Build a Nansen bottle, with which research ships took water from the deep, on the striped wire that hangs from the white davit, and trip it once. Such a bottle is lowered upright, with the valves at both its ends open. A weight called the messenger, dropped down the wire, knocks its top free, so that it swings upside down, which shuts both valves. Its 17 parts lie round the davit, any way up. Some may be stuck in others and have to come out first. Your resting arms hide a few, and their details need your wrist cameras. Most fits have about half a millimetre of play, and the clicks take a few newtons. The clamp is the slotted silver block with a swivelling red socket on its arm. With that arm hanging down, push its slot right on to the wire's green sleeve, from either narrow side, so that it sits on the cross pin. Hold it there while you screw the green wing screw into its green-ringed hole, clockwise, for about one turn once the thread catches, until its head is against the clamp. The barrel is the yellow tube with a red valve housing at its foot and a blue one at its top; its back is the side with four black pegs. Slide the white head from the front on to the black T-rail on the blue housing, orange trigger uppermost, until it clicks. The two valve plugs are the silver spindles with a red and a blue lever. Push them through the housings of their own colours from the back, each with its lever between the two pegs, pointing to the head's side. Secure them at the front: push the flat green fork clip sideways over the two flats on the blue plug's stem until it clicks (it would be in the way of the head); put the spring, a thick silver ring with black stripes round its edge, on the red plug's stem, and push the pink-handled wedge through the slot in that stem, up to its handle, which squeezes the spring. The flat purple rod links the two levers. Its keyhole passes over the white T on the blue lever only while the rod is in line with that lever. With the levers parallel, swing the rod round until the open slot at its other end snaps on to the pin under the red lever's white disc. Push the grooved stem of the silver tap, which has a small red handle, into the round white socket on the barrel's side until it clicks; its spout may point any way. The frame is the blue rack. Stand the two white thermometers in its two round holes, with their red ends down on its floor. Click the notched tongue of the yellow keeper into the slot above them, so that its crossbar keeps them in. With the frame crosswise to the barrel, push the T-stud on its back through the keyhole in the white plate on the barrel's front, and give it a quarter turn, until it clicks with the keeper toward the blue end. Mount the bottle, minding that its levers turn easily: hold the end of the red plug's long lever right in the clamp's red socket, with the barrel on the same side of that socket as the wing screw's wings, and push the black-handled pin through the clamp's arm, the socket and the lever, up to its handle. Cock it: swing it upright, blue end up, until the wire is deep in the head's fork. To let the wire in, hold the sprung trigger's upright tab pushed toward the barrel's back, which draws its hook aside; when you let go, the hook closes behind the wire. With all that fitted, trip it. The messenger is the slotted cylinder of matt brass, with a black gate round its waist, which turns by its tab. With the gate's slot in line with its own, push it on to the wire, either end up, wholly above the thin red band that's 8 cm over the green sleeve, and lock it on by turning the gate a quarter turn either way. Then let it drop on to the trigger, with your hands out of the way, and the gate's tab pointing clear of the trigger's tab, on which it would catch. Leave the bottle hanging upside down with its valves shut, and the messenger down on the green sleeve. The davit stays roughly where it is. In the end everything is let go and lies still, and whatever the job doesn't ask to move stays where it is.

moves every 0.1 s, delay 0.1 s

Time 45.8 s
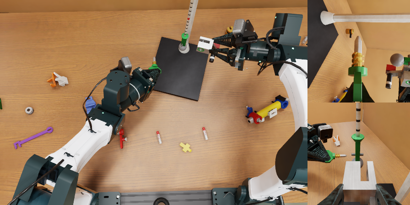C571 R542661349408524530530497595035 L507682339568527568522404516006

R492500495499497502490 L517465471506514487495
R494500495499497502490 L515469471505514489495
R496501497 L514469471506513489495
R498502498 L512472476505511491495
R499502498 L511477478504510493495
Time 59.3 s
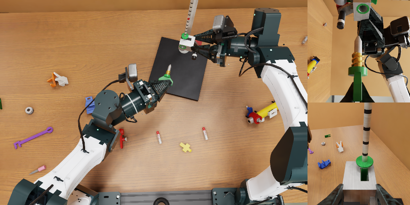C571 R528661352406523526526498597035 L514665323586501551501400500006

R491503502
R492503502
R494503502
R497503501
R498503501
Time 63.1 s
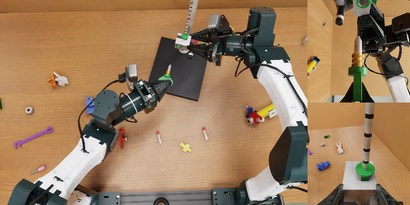C571 R526661352406522526526498597035 L514665323586501551501400500006

R507507504
R507507504499502499490
R507507504
R507507504499502499490
R507507504499502499490
R507507504
R507507504499502499490
R507507504499502499490
R507507504499502499490
R507508504499502499490
R507508504499502499490
R507509504499502499490
R507510504499503498490
R507510504499503498490
R507510504499503498490
R507509504499503498490
R507510504499503498490
R507509504499503498490
R507510504499503498490
R507509504499503498490
R506509504499503498490
R505507503499502498490 L504498508500499501495
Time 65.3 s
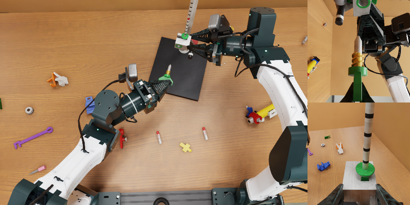C571 R526661352406522526526498597035 L514665323586501551501400500006

R504505502500501499490 L507496515501498502495
R502503502 L509496519502498502495
R501501501 L510497517
R500500500501500499490 L510499516
R499498500 L509497515502499501495
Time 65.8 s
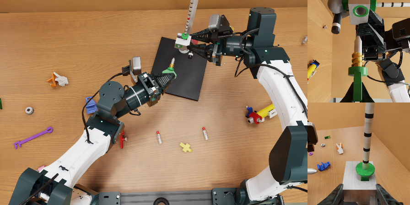C571 R526661352406522526526498597035 L517665329586502551503400499006

R500498500 L506497511
R500497501 L503496509
R500496501502500500490 L500496508502499500495
R500496501 L499496507
R500495501 L499498504
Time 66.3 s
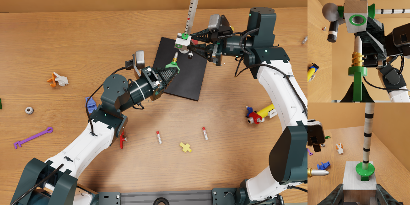C571 R526661352406522526526498597035 L518664332586502551504400498006

R500494501 L499498502
R500494501 L499498502
R500494501 L499498502
R500494501 L499499501
R500494501
R500494500
R500495500
R500497501 L499501500500500500495
R500500501500501499490 L500501499
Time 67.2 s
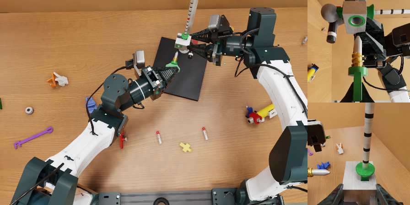C571 R526661352406522526526498597035 L519664332586501551503400497006

R500501501 L500502499
R500503501 L500502499
R500503501 L500502499
R500503501 L499502499
R500503501 L499503499
R500503501 L499502499
R500503501 L500503499
R500503501 L500503499
R500503501 L499503499
R500503501 L499503499
R500503501 L499503499
R500503501 L500503499
R500503501 L500503499
R500503501 L499503499
R500503501 L499503499
R500503501 L499503499
R500503501 L500503499
R500503501 L500503499
R500503501 L499503499
R500503501 L499503499
R500503501 L499503499
R500503501 L499503499
R500503501 L499503499
R500503501 L500503499
R500503501 L500503499
R500503501 L499503499
R500503501 L499503499
R500503501 L500503502
R500503501 L501503504498499500495
R500503501 L501502507
R500503501 L501500509
R500503501 L502498510
R500503501 L502495511500498500495
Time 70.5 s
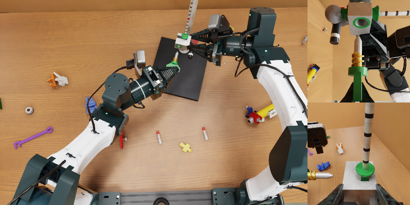C571 R526661352406522526526498597035 L519665333586502551504400498006

R500503500499500500490 L501495509
R500502500 L500496507
R499502499 L500498506
R499502499 L500498505
R498502498 L500497505
